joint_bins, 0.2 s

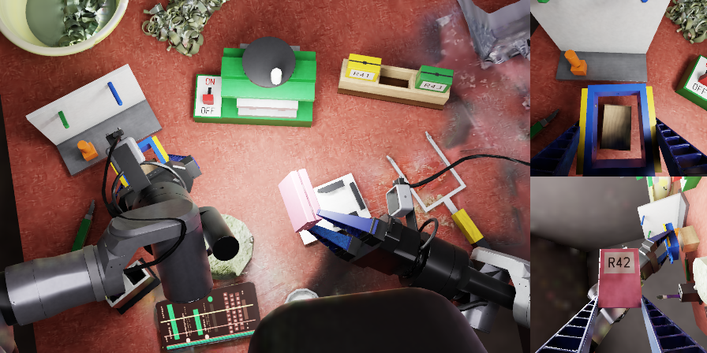R joints -19 -49 70 -79 -25 -65 22, 284 -58 168, 51 83 24, -11 34 -94, 54. L joints -49 47 -72 -113 12 89 -19, 412 197 70, 62 25 -75, 42 -91 4, 86. Camera 133 36 1120, 23 -3 -97, -12 -99 0

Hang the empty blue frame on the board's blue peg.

128 128 128 128 128 128 128 33 137 119 148 131 128 140 103 111
